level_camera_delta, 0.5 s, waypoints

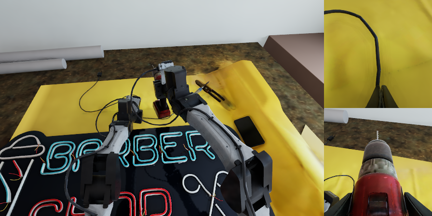R -1 455 540, -30 36 88, 94 -2 33, 51. L -134 690 572, 17 56 81, 98 -1 -20, 2. Camera 706, 0 76 65, 100 0 0

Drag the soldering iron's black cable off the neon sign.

R499483503506500504459 L501488507506501499498
